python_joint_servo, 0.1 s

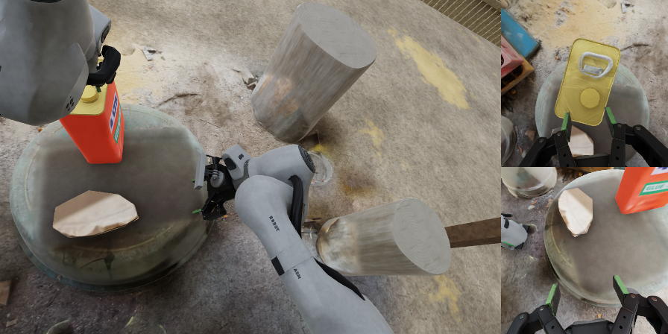R joints 6 8 23 -99 35 111 -88, 505 99 386, -15 57 -81, 97 26 0, 88. L joints 5 1 -1 -84 15 104 -38, 628 411 541, 30 27 -92, 67 -74 0, 60. Camera 292 112 1028, 48 -21 -85, 16 -93 32
right.servo_j([0.097, 0.133, 0.396, -1.729, 0.611, 1.936, -1.528])
right.gripper.move(0.088)
left.servo_j([0.095, 0.024, -0.022, -1.463, 0.261, 1.813, -0.661])
left.gripper.move(0.060)

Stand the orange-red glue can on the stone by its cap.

left.servo_j([0.090, 0.058, -0.024, -1.411, 0.276, 1.784, -0.707])
